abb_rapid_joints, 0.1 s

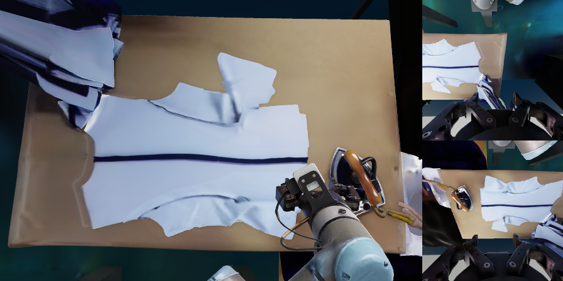R joints 46 -126 111 -95 -71 -40, 376 -359 425, 47 0 -88, 0 100 0, 88. L joints 71 -126 111 -102 -82 -14, 373 355 432, 47 -1 -88, 4 100 0, 87. Camera 322 -143 1250, 17 -1 -99, 0 -100 2
T_ROB_R: MoveAbsJ [45.9,-126.4,111.4,-95.4,-70.7,-40.0], vmax, fine, tool0;
T_ROB_R: g_MoveTo 87.6;
T_ROB_L: MoveAbsJ [71.2,-126.0,111.3,-101.6,-82.1,-14.3], vmax, fine, tool0;
T_ROB_L: g_MoveTo 87.0;

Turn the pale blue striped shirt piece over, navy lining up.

T_ROB_R: MoveAbsJ [45.1,-126.4,111.9,-94.6,-70.4,-42.8], vmax, fine, tool0;
T_ROB_R: g_MoveTo 47.2;
T_ROB_L: MoveAbsJ [69.2,-126.5,112.1,-100.8,-80.7,-18.0], vmax, fine, tool0;
T_ROB_L: g_MoveTo 47.6;
